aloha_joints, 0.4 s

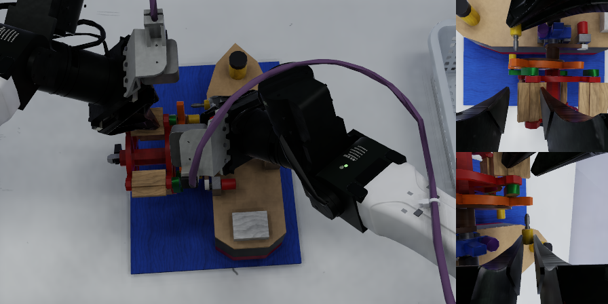R joints 42 92 60 2 -16 -66, 344 21 164, 44 76 -48, 68 7 73, 12. L joints -17 97 82 -50 45 58, 335 101 174, 9 -76 -64, -99 -10 -2, 35. Camera 4 4 860, 37 0 -93, 2 -100 1
[-0.293, 1.689, 1.440, -0.874, 0.778, 1.005, 0.42, 0.724, 1.600, 1.048, 0.027, -0.285, -1.144, 0.15]

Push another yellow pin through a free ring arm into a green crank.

[-0.288, 1.719, 1.423, -0.868, 0.782, 1.024, 0.41, 0.724, 1.600, 1.048, 0.027, -0.285, -1.144, 0.00]
